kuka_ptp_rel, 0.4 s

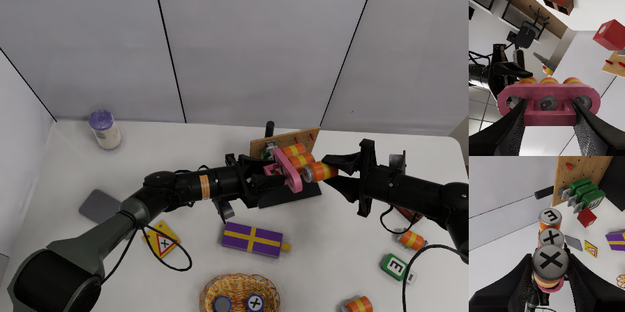R joints -6 93 -64 76 57 3, 400 -160 281, 46 79 -40, -46 -18 -87, 38. L joints -25 114 -73 71 -52 100, 397 -51 257, 28 -95 -14, 81 31 -49, 48. Camera 76 8 942, 46 3 -89, 5 -100 -1

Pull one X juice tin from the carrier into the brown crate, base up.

R: PTP_REL {A1 -4.84, A2 0.29, A3 -2.16, A4 -1.80, A5 4.50, A6 0.51}
R: GRIP(0.0)
L: PTP_REL {A1 0.19, A2 -0.14, A3 0.27, A4 0.07, A5 0.16, A6 -0.08}
L: GRIP(3.5)
